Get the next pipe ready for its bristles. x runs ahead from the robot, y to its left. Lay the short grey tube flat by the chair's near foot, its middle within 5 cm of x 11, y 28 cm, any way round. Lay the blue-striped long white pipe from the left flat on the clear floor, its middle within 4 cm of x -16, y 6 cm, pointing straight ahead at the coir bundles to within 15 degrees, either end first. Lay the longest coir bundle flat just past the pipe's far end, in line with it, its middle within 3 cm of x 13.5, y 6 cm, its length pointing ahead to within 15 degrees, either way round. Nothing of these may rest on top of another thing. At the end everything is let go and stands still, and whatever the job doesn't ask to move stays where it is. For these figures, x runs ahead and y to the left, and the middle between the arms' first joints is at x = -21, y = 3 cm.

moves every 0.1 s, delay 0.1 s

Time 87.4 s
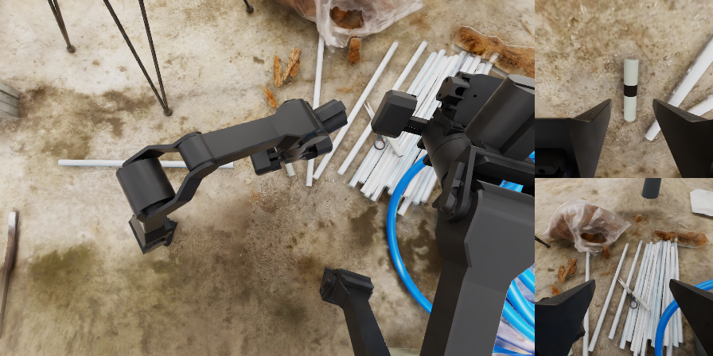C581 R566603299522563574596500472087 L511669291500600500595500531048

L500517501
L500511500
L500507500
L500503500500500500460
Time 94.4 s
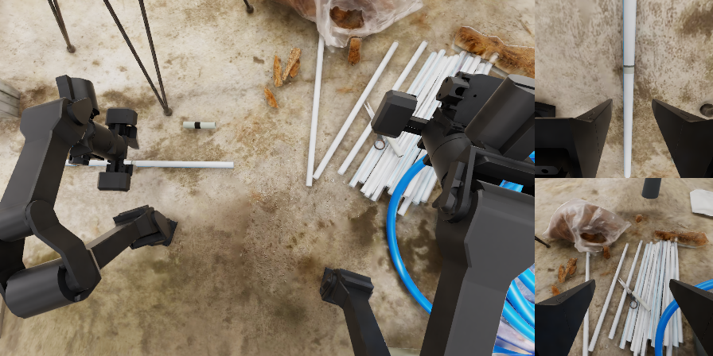C581 R566603299522563574596500472087 L415661289499600500502500600046

L507525499
L503525500
L500522500
L500518500
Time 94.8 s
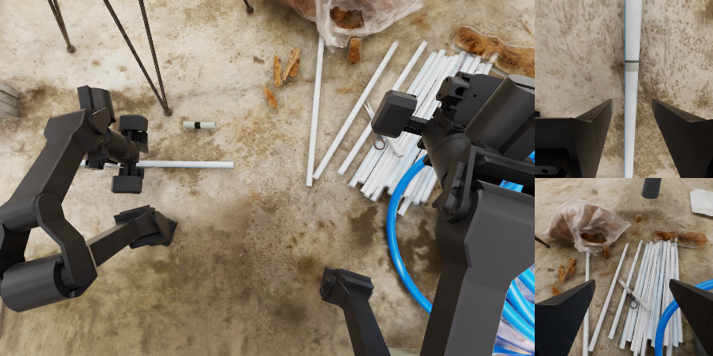C581 R566603299522563574596500472087 L417671289499600500501500600046

L500512500
L500509499
L500504499500500500460
L500501500500500500460
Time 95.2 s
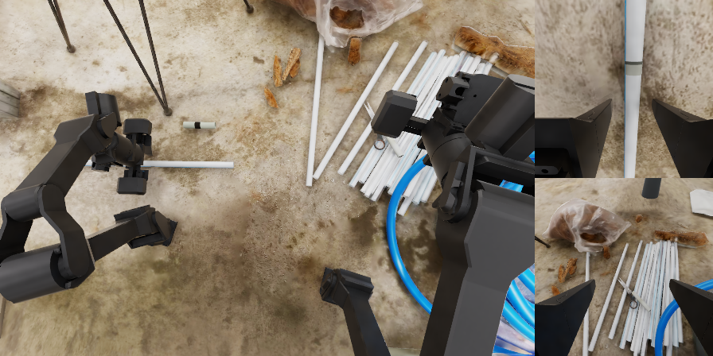C581 R566603299522563574596500472087 L417674289499600500501500600032

L500500500500500500468
L500500500499500500487
L500500500500500500488
L500500500500500500488
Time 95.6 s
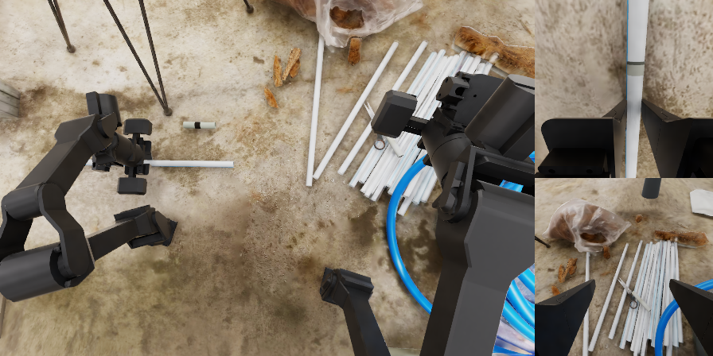C581 R566603299522563574596500472087 L417674289499600500501500600013

hold
L500494500
L500488500
L500480501
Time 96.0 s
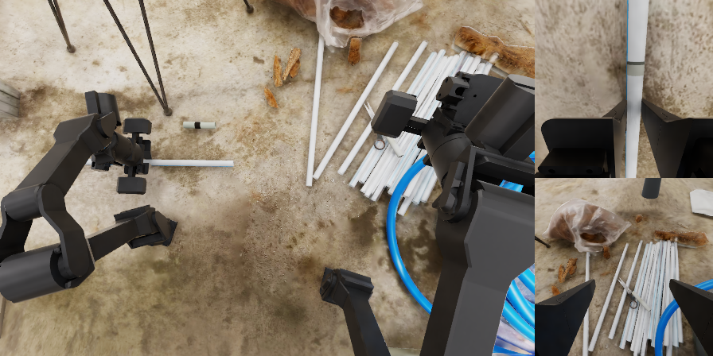C581 R566603299522563574596500472087 L417672289499600500501500600013

L500476500
L500475500
L500476500
L500485500
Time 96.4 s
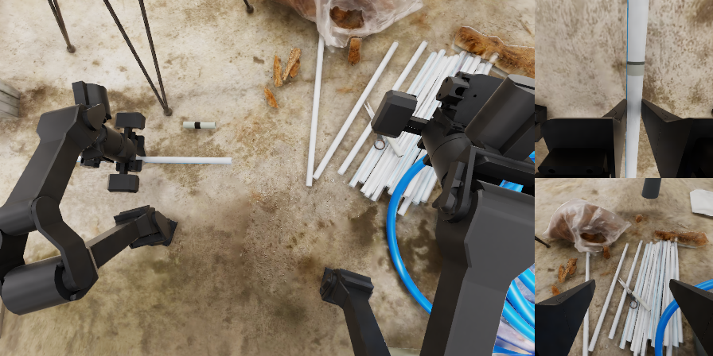C581 R566603299522563574596500472087 L417663290500600500502500600013

L500495500
hold
hold
L511500501500503500490
L522500501500506500490
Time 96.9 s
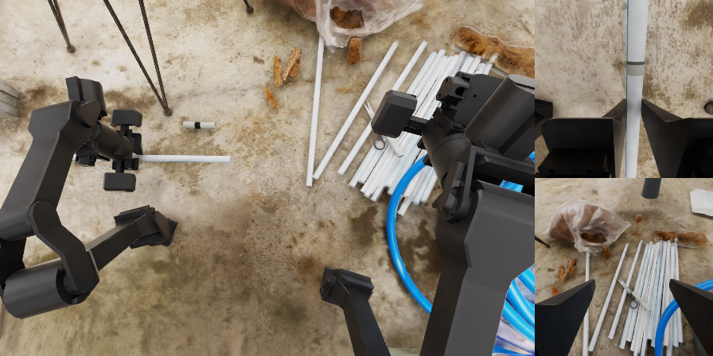C581 R566603299522563574596500472087 L418661290499600500503500600013

L533500500500509500490
L538500499500510500490
L546500496500511500490
L550501494500512500490
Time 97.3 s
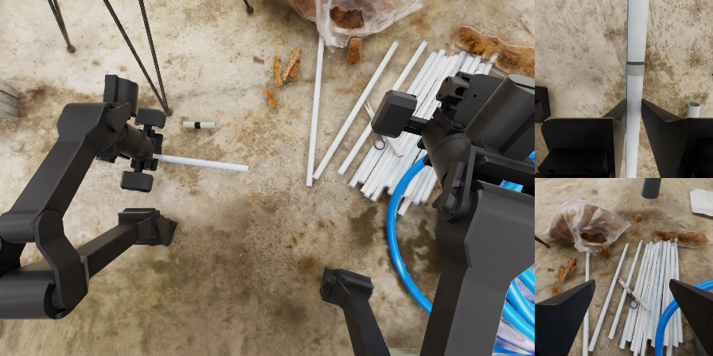C581 R566603299522563574596500472087 L433661289499600500517500599013

L555501486500515500490
L558500479500517500490
L555500469500520500490
L551500462500523500490
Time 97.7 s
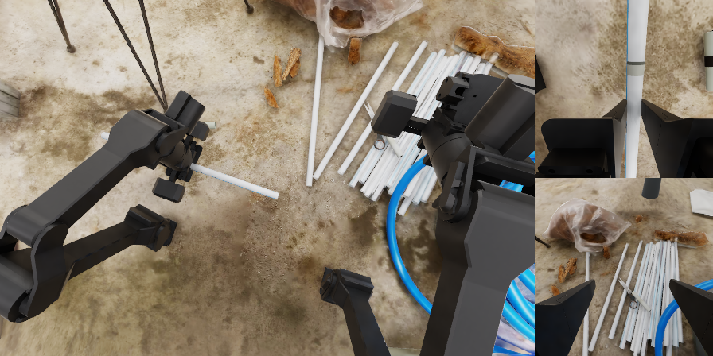C581 R566603299522563574596500472087 L455661281499600500539500592013

L543500456500528500490
L536500453500532500490
L527500456500534500490
L522500460500535500490
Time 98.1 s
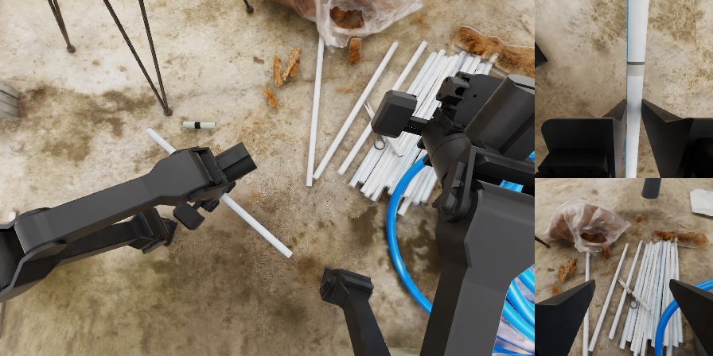C581 R566603299522563574596500472087 L470661263499600501574500567013

L518500465500534500490
L517500468500535500490
L514503471500534500490
L512505474500533500490
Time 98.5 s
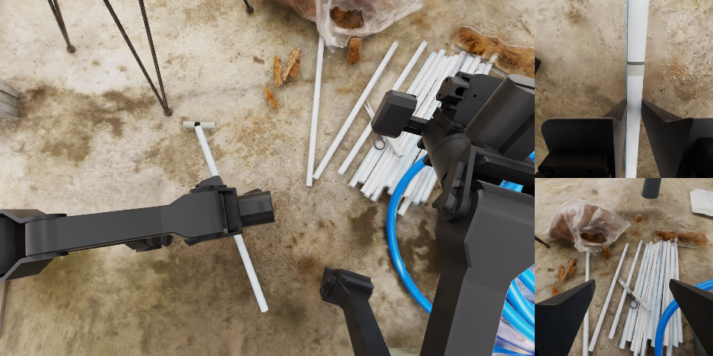C581 R566603299522563574596500472087 L476662251499600502597501525013

L511509478500529500490
L509511481500526500490
L507515484500522500490
L506517487500520500490
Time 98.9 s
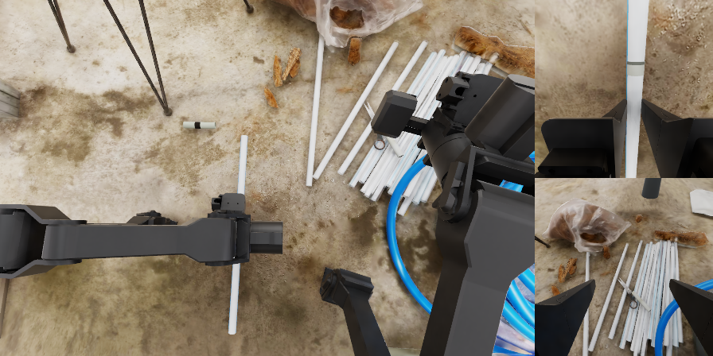C581 R566603299522563574596500472087 L480666243500600501599500488013

L504519491500515500490
L503519494500510500490
L501515496500505500490
L500510498
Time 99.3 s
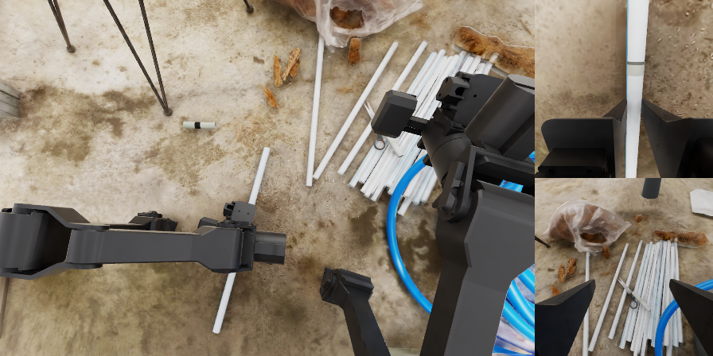C581 R566603299522563574596500472087 L481673240500600501596500473013

L500505499500501500528
L499502500500501501528
L500500500500500500525
hold
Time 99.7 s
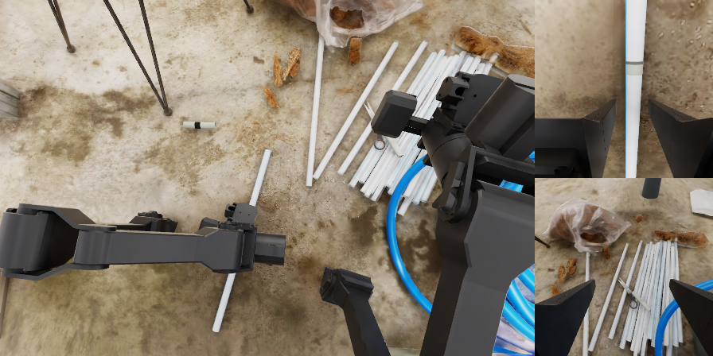C581 R566603299522563574596500472087 L481674240500600501596500472042

hold
hold
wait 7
L500488503
L501475506
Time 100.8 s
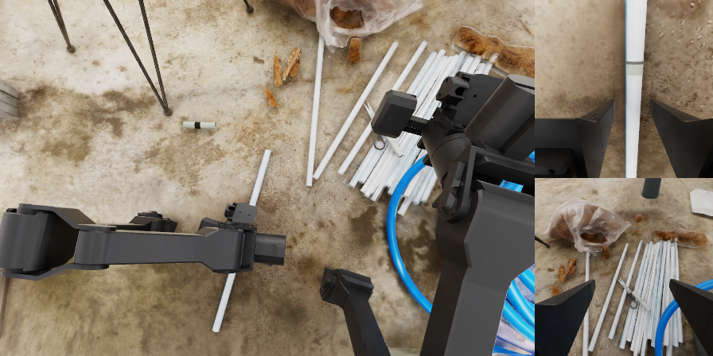C581 R566603299522563574596500472087 L482673240501600501596499472041

L505465518502500499500
L507463529504501499500
L511466546506502498500
L513470556508502498500
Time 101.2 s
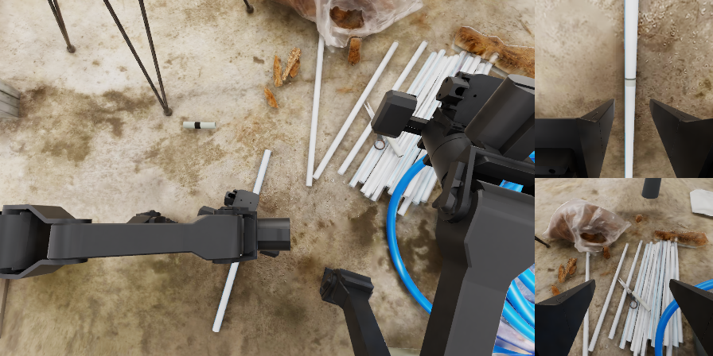C581 R566603299522563574596500472087 L484659251502600505596500472041

L515478563509502497500
L516483565508502497500
L515488567508501498500
L516491567508502498500
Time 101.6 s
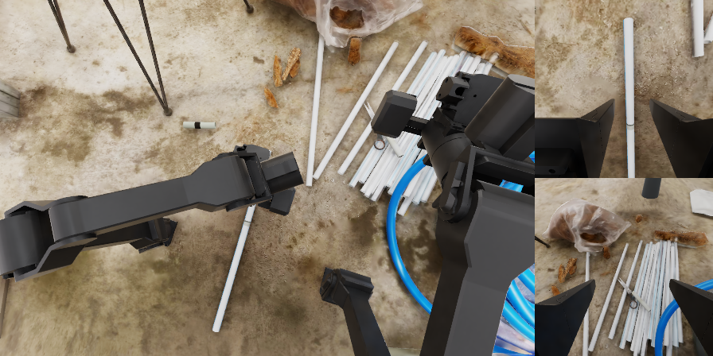C581 R566603299522563574596500472087 L491652277506599515595499469041

L517494567508502498500
L517496567508502497500
L517498567509502497500
L517500568509502498500
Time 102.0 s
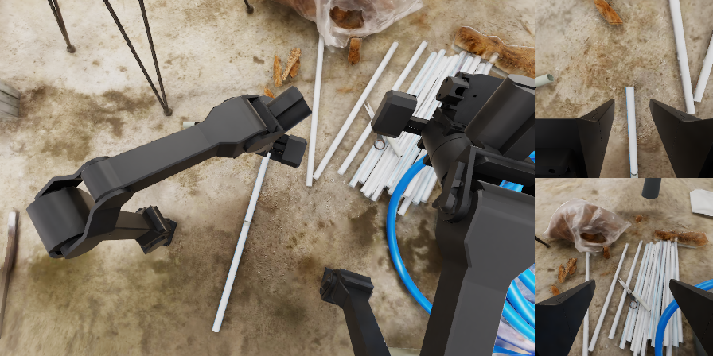C581 R566603299522563574596500472087 L498651304511596525594498466041

L517502567508502498500
L516503567508502497500
L516504566508502497500
L516506566508502498500
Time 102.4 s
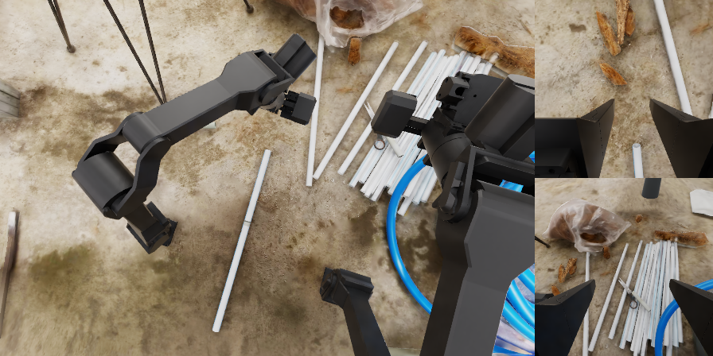C581 R566603299522563574596500472087 L505653330515592535593499464041

L515506558507501498500
L513506550506501498500
L510506538505501499500
L508505530504501499500
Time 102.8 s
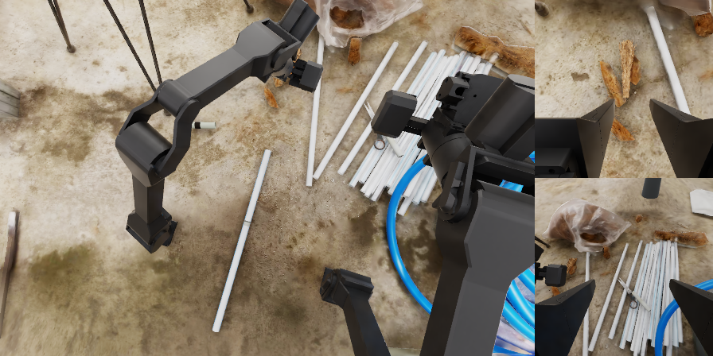C581 R566603299522563574596500472087 L510657351518589542593500462041

L504503516
L501501506
hold
hold
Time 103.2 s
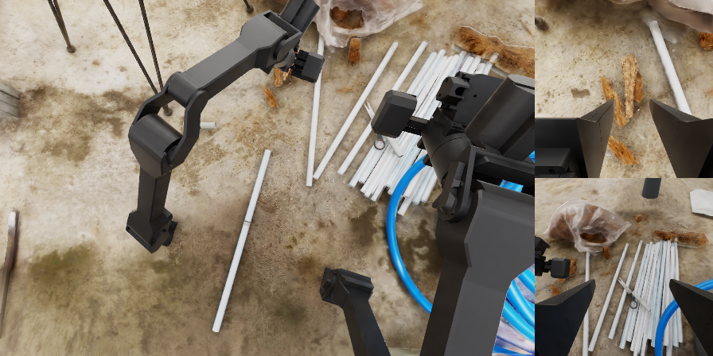C581 R566603299522563574596500472087 L511658355518588544592500462041

hold
L503508505
L504518510
L506523512
L505523512
L505518510
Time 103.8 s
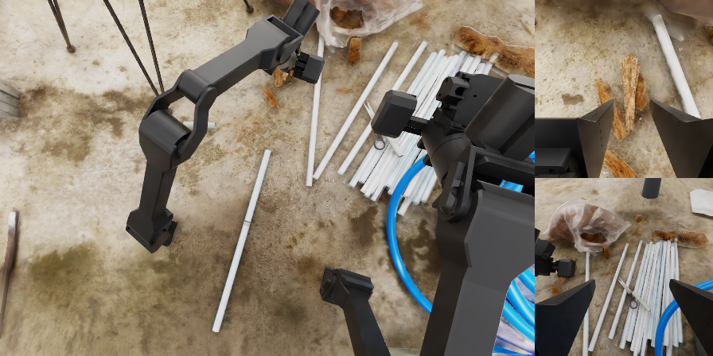C581 R566603299522563574596500472087 L513666359518588544592500462041

L504514508
L502509506
L502506504
L501504502500500500460
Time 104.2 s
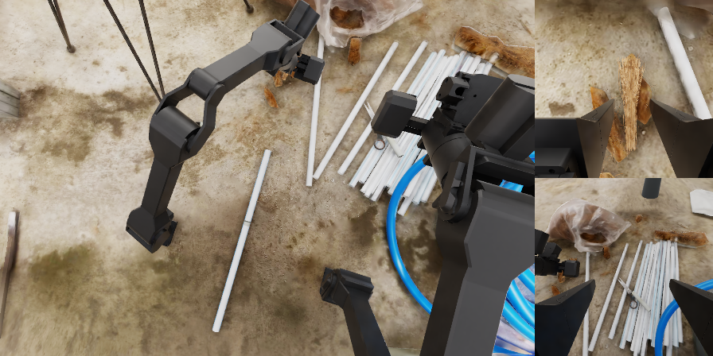C581 R566603299522563574596500472087 L514671361518588544592500462041

L501501500500500500460
L499500500500500500475
hold
hold
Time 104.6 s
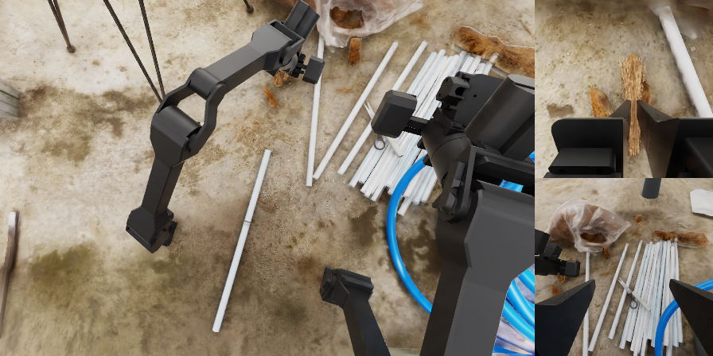C581 R566603299522563574596500472087 L514671361518588544592500462005

hold
L500491499
L500481499
L500473495
L498471492
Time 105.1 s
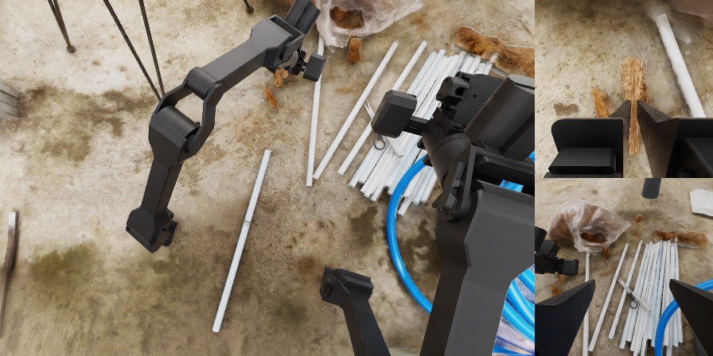C581 R566603299522563574596500472087 L514665361519588544592500461005

L499483493
L499493498
hold
hold
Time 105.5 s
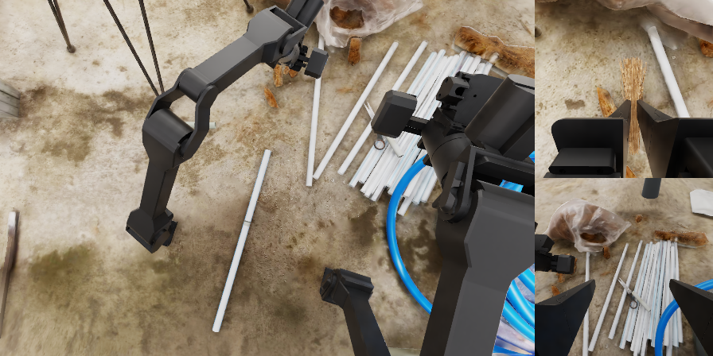C581 R566603299522563574596500472087 L514660359519588544592499461005

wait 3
L497499487
L495497473500498500496
L492498460500497500496
L491498455500496500496
L489503448499496500496
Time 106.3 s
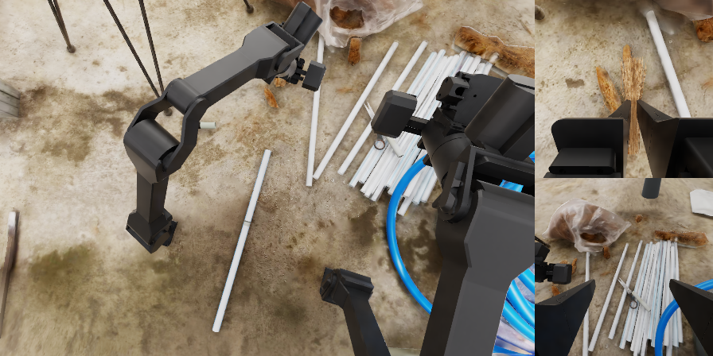C581 R566603299522563574596500472087 L511659345517588544593500464005

L488507443499495500496
L488513446500495500496
L489517451500496500496
L491522462
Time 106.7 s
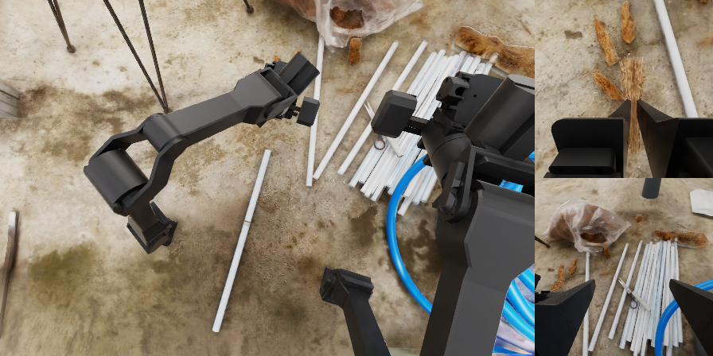C581 R566603299522563574596500472087 L506663324514588545595500470005

L494525470500498500496
L496524482
L498522489
L499516495
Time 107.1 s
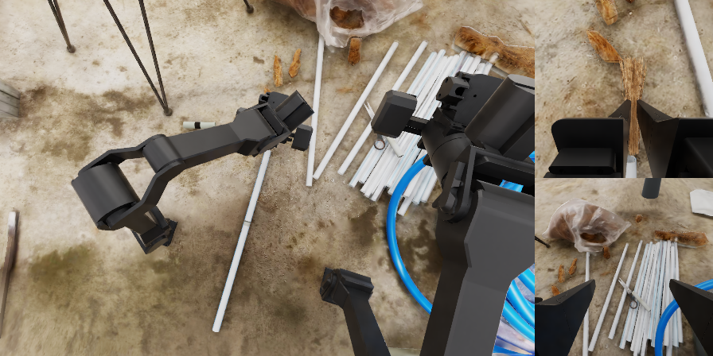C581 R566603299522563574596500472087 L504671315513588545596500472005

L499512498
L500505500
hold
hold
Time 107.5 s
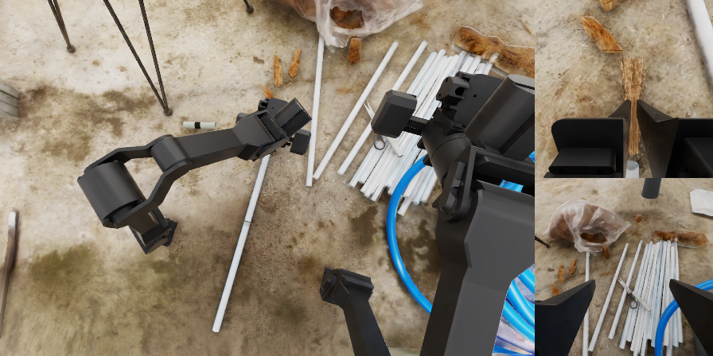C581 R566603299522563574596500472087 L503674314513588546596500472005

hold
L500500500500500500538
L500500500500500500538
L500500500500500500530
L500500500500500500508
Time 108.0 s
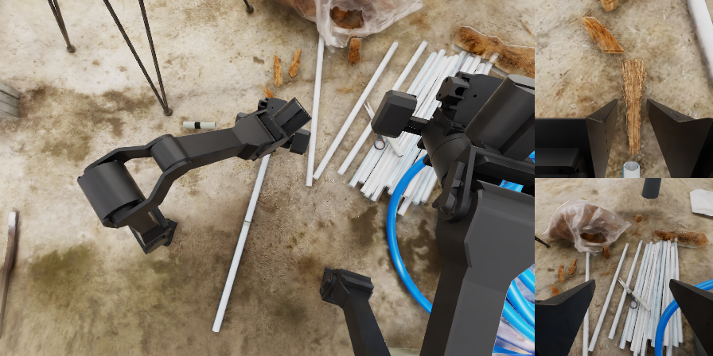C581 R566603299522563574596500472087 L503674315513588546596501472044

hold
hold
hold
hold
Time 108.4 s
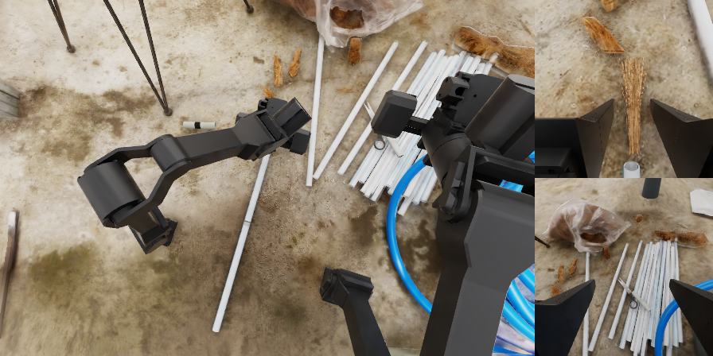C581 R566603299522563574596500472087 L503674314513588546596501472041

hold
L500491499
L499481498
L498471493500500500506
L497466488500500499506
L495466482500500499513
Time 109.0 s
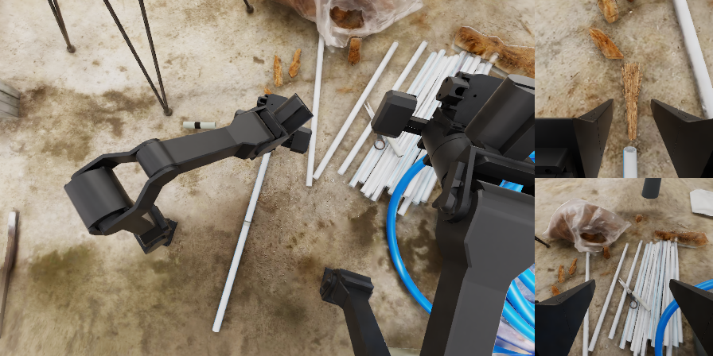C581 R566603299522563574596500472087 L503665312513588545596500472047

L493467478500500500510
L493474478500500500508
L494479481
L496490489
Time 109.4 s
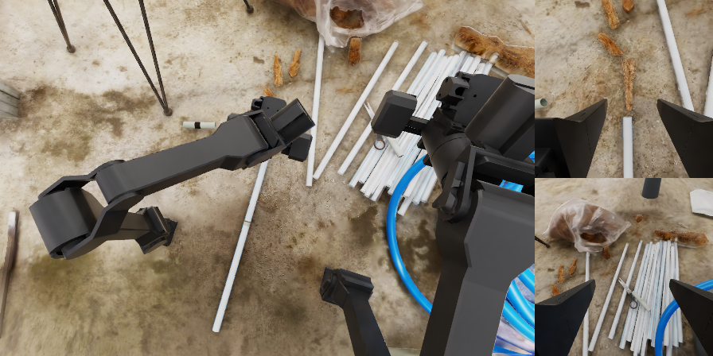C581 R566603299522563574596500472087 L501653304514588545596500472058

L498497497
hold
hold
hold
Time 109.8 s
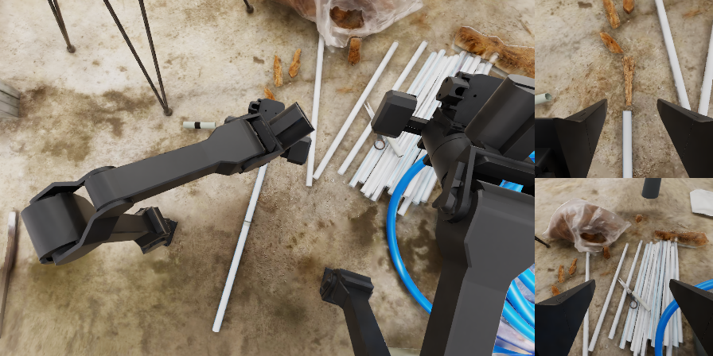C581 R566603299522563574596500472087 L500653303514588545596499472058

hold
hold
hold
hold
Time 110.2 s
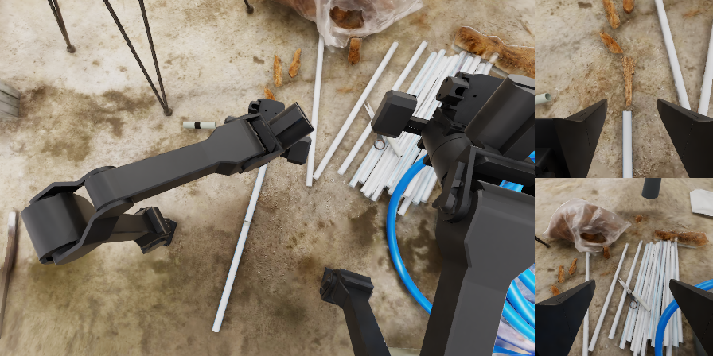C581 R566603299522563574596500472087 L500653303514588545596500472058

hold
hold
hold
hold
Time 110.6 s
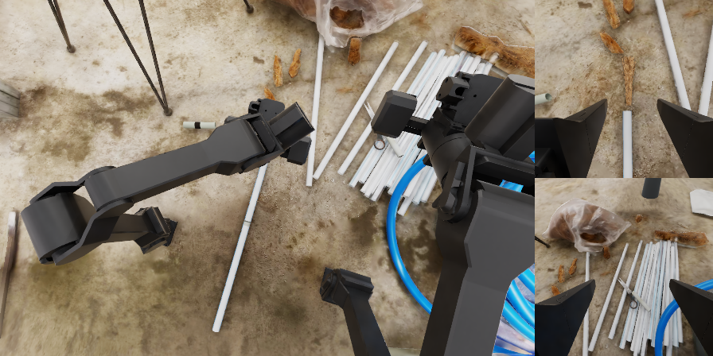C581 R566603299522563574596500472087 L500653303514588546596500472058

hold
hold
hold
hold
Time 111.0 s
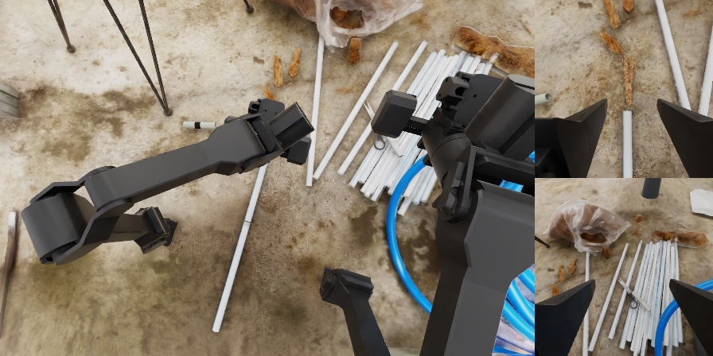C581 R566603299522563574596500472087 L500653303514588546596500472058

done
